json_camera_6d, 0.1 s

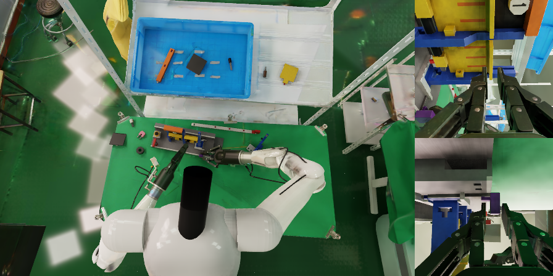R -26 96 1327, -82 1 57, -19 93 -30, 20. L -110 43 1247, 51 -82 27, 1 -31 -95, 13. Camera 1347, 1 -30 -95
{"right": {"position": [-0.026, 0.096, 1.327], "rotation": [0.534, 0.355, 0.767, -0.194, 0.935, -0.297], "gripper": 0.020}, "left": {"position": [-0.110, 0.043, 1.247], "rotation": [-0.858, -0.492, 0.151, 0.008, -0.305, -0.952], "gripper": 0.013}}

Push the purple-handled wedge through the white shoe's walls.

{"right": {"position": [-0.025, 0.090, 1.329], "rotation": [0.534, 0.356, 0.767, -0.195, 0.934, -0.298], "gripper": 0.020}, "left": {"position": [-0.110, 0.043, 1.247], "rotation": [-0.857, -0.492, 0.151, 0.008, -0.306, -0.952], "gripper": 0.013}}
